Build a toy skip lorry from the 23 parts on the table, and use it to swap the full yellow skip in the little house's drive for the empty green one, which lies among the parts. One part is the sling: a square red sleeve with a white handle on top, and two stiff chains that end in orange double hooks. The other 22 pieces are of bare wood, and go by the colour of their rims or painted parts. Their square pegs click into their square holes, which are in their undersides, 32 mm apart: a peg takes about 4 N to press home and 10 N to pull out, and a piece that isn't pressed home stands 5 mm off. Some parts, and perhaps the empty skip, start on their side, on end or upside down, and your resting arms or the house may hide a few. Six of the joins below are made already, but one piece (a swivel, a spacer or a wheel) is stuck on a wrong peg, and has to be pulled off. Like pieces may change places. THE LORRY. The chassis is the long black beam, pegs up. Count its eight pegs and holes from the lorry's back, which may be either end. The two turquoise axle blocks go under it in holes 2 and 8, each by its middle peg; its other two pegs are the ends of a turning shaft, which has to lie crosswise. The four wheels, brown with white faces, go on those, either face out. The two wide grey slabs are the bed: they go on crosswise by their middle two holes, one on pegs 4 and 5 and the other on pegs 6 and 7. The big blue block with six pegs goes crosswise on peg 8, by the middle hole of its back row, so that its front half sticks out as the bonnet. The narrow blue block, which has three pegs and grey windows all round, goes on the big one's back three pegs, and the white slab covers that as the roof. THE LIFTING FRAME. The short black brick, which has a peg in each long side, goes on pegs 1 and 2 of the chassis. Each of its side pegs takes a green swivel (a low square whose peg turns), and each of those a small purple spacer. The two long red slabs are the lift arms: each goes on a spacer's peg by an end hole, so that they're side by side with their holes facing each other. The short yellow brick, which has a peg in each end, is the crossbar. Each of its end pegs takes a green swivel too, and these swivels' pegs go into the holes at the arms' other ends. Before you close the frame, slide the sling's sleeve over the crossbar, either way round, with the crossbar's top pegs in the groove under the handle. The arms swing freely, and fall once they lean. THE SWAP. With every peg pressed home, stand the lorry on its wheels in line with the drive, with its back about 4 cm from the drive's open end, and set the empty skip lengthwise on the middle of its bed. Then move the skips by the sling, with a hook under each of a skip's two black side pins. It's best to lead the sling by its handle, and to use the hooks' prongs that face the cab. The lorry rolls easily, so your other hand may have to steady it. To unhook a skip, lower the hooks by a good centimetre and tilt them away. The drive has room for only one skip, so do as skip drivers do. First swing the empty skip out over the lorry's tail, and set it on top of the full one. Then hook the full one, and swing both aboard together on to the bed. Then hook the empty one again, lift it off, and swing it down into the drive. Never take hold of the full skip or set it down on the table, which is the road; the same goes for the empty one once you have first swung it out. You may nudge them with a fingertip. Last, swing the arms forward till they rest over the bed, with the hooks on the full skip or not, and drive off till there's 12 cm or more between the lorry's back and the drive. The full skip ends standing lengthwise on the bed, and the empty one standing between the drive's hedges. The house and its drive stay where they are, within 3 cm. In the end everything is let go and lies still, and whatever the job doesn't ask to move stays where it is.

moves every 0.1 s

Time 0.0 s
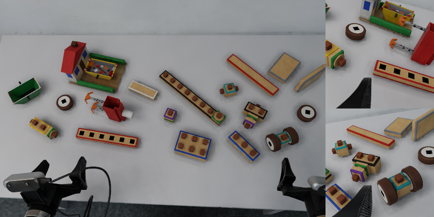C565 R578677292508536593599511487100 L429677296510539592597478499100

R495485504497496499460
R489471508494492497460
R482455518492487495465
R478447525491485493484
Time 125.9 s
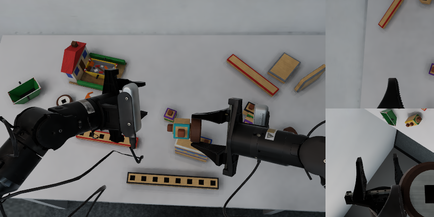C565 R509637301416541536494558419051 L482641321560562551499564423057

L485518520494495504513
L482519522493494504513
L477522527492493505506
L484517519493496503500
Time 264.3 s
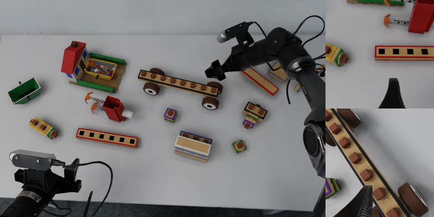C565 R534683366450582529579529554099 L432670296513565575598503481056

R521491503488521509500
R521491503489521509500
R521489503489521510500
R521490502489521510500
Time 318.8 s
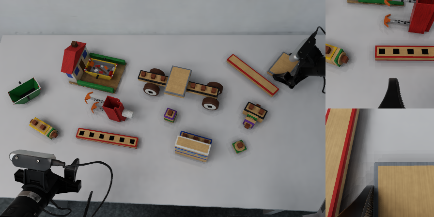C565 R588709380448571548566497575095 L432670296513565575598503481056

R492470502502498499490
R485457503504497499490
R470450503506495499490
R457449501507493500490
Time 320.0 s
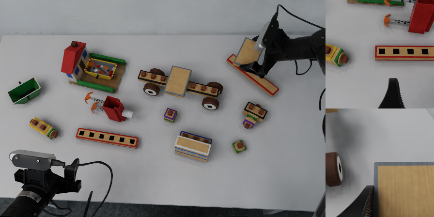C565 R553685376438568539546491588095 L432670296513565575598503481056

R461488485500496500490
R461488485500496500490
R461488484500496500490
R463489483501496500490
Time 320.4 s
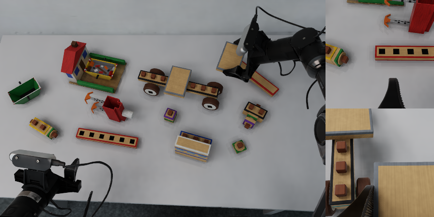C565 R539681371435568533538492592095 L432670296513565575598503481056

R464490481501496500490
R464490480500496501490
R464490480500496501490
R468499480498498500490
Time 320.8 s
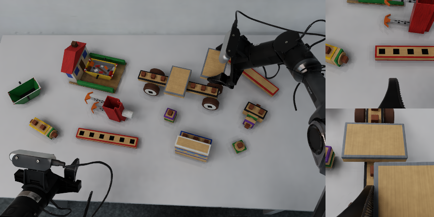C565 R527679364432568527530492595095 L432670296513565575598503481056

R474507482497499500490
R480511486497500499490
R484511489497501499490
R488507493
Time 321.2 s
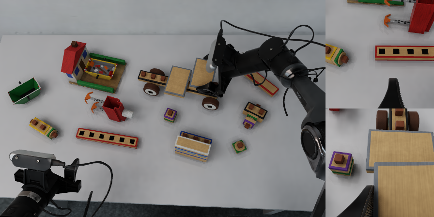C565 R519683359432570522526495596095 L432670296513565575598503481056

R493508496498502500490
R496509498
R498509500
R497511500499503500490
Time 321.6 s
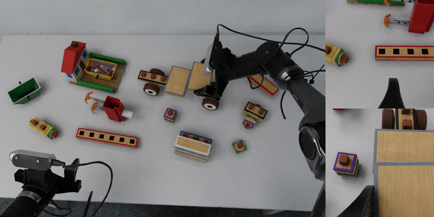C565 R518685357432570521527497596095 L432670296513565575598503481056

R497512500499502499490
R497512499
R498512499
R499509500
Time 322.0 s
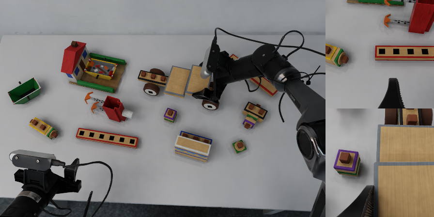C565 R517687356432571521526497596095 L432670296513565575598503481056

R499506501
R499504502
R500503501
R500503501
R500503501
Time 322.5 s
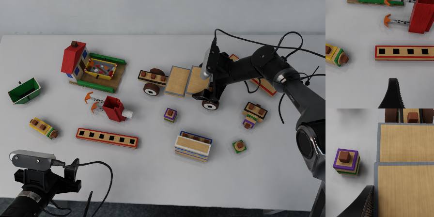C565 R517688356432571521527497596095 L432670296513565575598503481056

R500502502
R500501501
hold
hold
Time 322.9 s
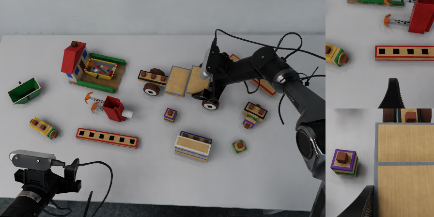C565 R517689357433571522528497596095 L432670296513565575598503481056

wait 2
R501502499499501499490
R503504498499502498490
R503504498499502498490
R502504498
R502503499
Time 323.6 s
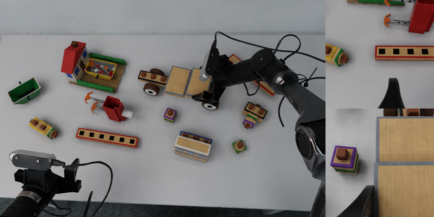C565 R517691356434572522529498596095 L432670296513565575598503481056

R501503500
R501503500
hold
hold
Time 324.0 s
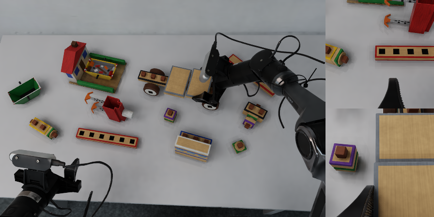C565 R518691356434572522530498595095 L432670296513565575598503481056

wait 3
R499501500
R497501501
R495500502
R496500502
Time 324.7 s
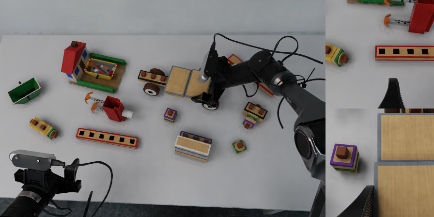C565 R517692356434572522529498596095 L432670296513565575598503481056

R497498502
R499501502
R499503502
R500503502
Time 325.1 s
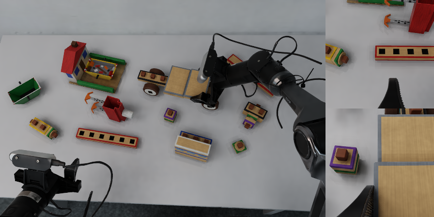C565 R516692356434572522530498595095 L432670296513565575598503481056

R500503502
R501502501
R501502501
R501502501
R501502501
R501503501
R501502501
R501502501
R501502501
R501502501
R501502501
R501502501
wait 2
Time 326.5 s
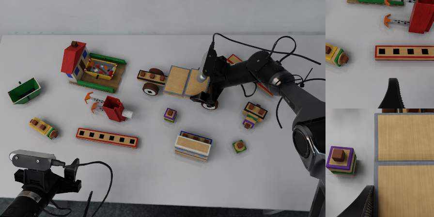C565 R516693357435572523530497595095 L432670296513565575598503481056

hold
R499496499
R499497498
R500497499
R500497499
R500497499
R500498500
R500498500
R500498500
R500498500
R500499500
R500501500
hold
R499502500
R499503500
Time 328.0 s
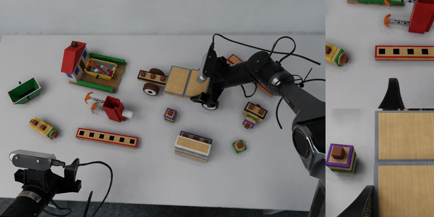C565 R516693357435572523530497595095 L432670296513565575598503481056

R499503500
R500504500
R500504500
R500505499
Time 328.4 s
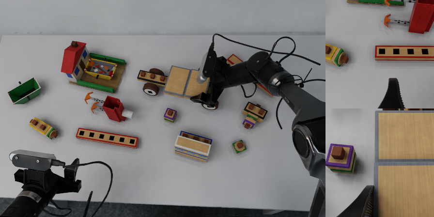C565 R516693357435572523530497595095 L432670296513565575598503481056

R499505499
R499505499
R500506499
R500506499
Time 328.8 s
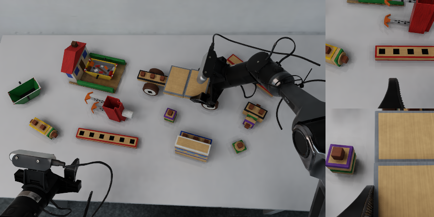C565 R516694357434572523530496595095 L432670296513565575598503481056

R500506499
R500506499
R501506499
R501505499
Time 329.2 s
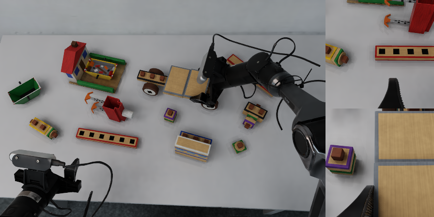C565 R516694357434571524530496595095 L432670296513565575598503481056

R500505499
R500505499
R501505499
R501504499
R501504499
R500504499
R501508498498500500490
R502512497497499499490
R502516495496499498490
R503520494496499497490
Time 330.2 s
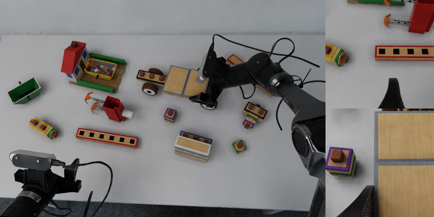C565 R515694357433571523530497595095 L432670296513565575598503481056

R504523493495499497490
R505527492494499496490
R505529490493499496490
R505531489493499495490
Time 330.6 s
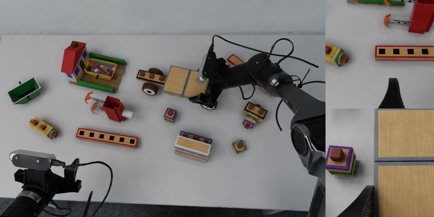C565 R515695357433571523530498595095 L432670296513565575598503481056

R506535488492499495490
R507538488492498495490
R507537488492498495490
R507540486491498494490
R507542486491498494490
R508543485490498494490
R508540486491498494490
R508540486491498494490
R509543485491498493490
R510545484491498492490
R510544484491498492490
R510544485491498492490
R510543485491498493490
R510542485491498493490
R510542485491498493490
R510542485491498493490
R510542485491498493490
R509542485491498493490
R509542485491498493490
R509542485491498493490
R510542485491498493490
R510542485491498493490
R508529488494499495490
R506516491496499496490
R505507494498499497490
R503498497499499499490
R503493498500500499490
R502489499500500499490
R502490499
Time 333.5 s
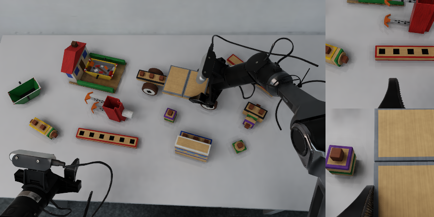C565 R516695357434572522530498595095 L432670296513565575598503481056

R501491499
R500491499
R500491499
R499492499
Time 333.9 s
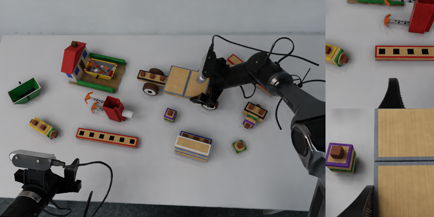C565 R516695357435573522530498595095 L432670296513565575598503481056

R499492500
R498492500
R498493500
R498493500
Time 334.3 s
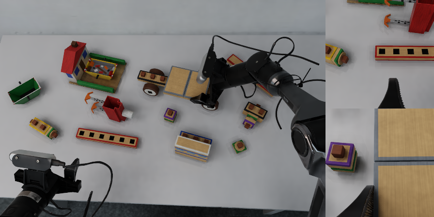C565 R516695356435573521530499595095 L432670296513565575598503481056

R498494500
R499494502
R499495503
R499495503
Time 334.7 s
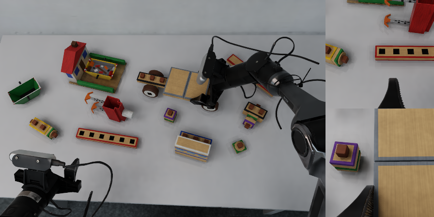C565 R516695355435573520529500596095 L432670296513565575598503481056

R500495504
R500495503
R499496503
R500497503
R500498503
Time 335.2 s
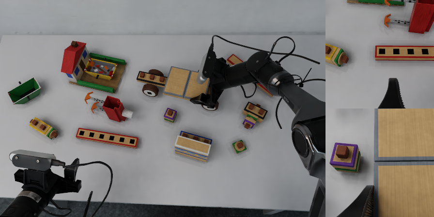C565 R516694356435573521529499596095 L432670296513565575598503481056

R500499502
R500499502
R500499502
hold
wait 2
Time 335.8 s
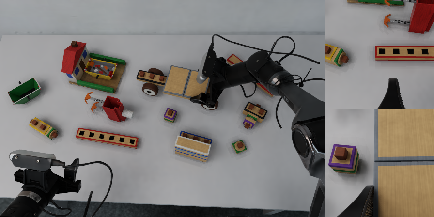C565 R516694356434572521529498596095 L432670296513565575598503481056

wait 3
R500501500
R500502500
R500503500
R500504500
R500505499
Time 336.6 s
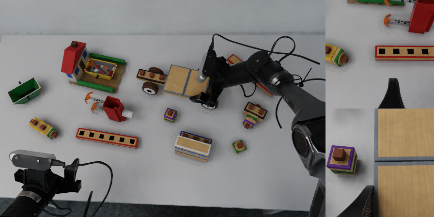C565 R516693357434572522530498595095 L432670296513565575598503481056

R500506499
R500506498
R500507498
R501508497
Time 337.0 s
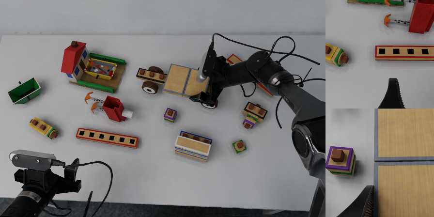C565 R516693357434572523530497595095 L432670296513565575598503481056

R501508497
R501509497
R501509497
R501510497
R501510496
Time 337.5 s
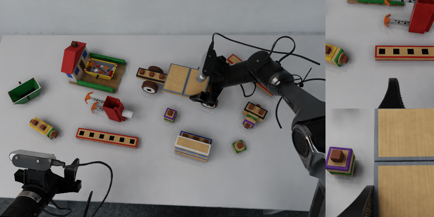C565 R516693357434572523530497595095 L432670296513565575598503481056

R501510496
R501511496
R501510496
R501509497
